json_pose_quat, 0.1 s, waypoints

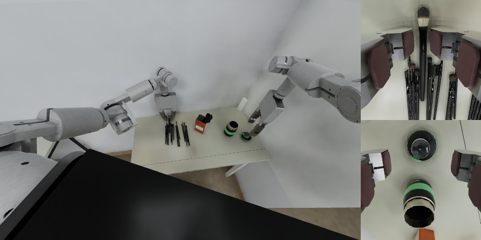R 646 -325 131, -1 0 -100, -100 -1 1, 101. L 628 306 16, 2 0 -100, 35 -93 0, 36. Base. Head 18 53. Camera 59 19 833, 57 18 -80, 30 -96 -1
{"right": {"position": [0.646, -0.325, 0.131], "rotation": [0.002, 0.709, -0.705, -0.005], "gripper": 0.101}, "left": {"position": [0.628, 0.306, 0.016], "rotation": [0.001, 0.984, 0.180, 0.008], "gripper": 0.036}, "base": [0.000, 0.000, 0.000], "head": [0.312, 0.920]}

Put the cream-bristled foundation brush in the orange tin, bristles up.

{"right": {"position": [0.645, -0.325, 0.130], "rotation": [0.002, 0.709, -0.705, -0.004]}, "left": {"position": [0.630, 0.304, 0.012], "rotation": [0.000, 0.983, 0.184, 0.007], "gripper": 0.034}, "head": [0.310, 0.916]}
